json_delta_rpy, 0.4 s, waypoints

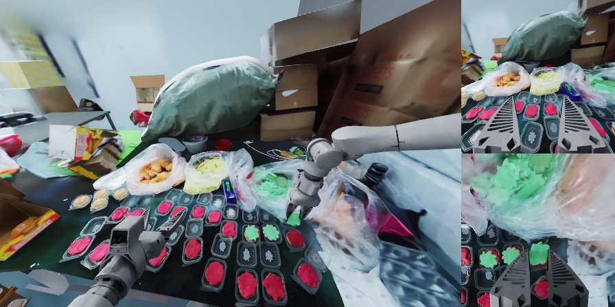R 392 -259 104, 0 0 -100, -12 -99 0, 47. L 348 259 214, 93 -1 -35, -1 -100 -2, 119. Base. Camera 48 26 657, 84 -1 -54, -1 -100 0

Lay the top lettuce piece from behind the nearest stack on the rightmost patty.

{"right": {"position": {"x": -7.4, "y": -2.5, "z": -6.5}, "rotation": {"roll": -0.2, "pitch": -0.3, "yaw": 0.0}, "grip": 0.37}, "base": {"forward": -0.1, "left": 0.0, "turn_left": 0.0}}
